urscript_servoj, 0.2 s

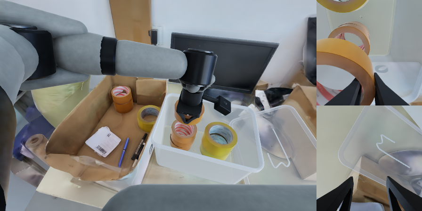R joints -91 109 -92 -115 -11 -30 -68, 266 -392 287, 0 0 -100, 89 46 0, 44. L joints -75 24 -79 -118 5 67 -63, 391 -35 222, 0 0 -100, -96 29 0, 16. Torso joints 640. Base. Camera 64 58 620, 70 0 -72, 0 -100 0
servoj([-1.5820, 1.9064, -1.6043, -2.0073, -0.1973, -0.5276, -1.1933]) # right
rq_move(130) # right
servoj([-1.3094, 0.4257, -1.3811, -2.0608, 0.0949, 1.1710, -1.1051]) # left
rq_move(210) # left
set_torso([0.640])
set_base([0.000, 0.000, 0.0000])

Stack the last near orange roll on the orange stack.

rq_move(126) # right
servoj([-1.2723, 0.4054, -1.3989, -2.0277, 0.0715, 1.1711, -1.0621]) # left
rq_move(255) # left
set_base([0.000, 0.000, 0.0003])
